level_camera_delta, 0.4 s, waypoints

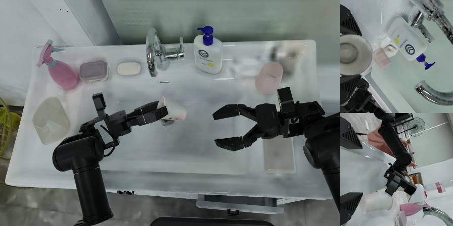R 23 776 238, -98 20 -6, -1 25 97, 81. L -129 810 329, 93 7 35, 28 -76 -59, 72. Camera 866, -13 93 35, 99 14 0

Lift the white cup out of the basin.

R496511511506504497501 L497498499499499498499
